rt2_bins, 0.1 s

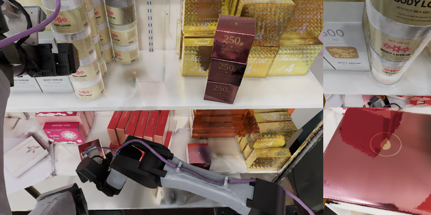R 313 293 -343, 74 43 -52, 52 -85 2, 93. L 273 269 199, 82 1 -58, 2 -100 2, 93. Camera -152 23 498, 67 -1 -74, -2 -100 0

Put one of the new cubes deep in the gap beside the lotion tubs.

0 131 130 128 128 127 119 0 128 128 128 128 128 128 0
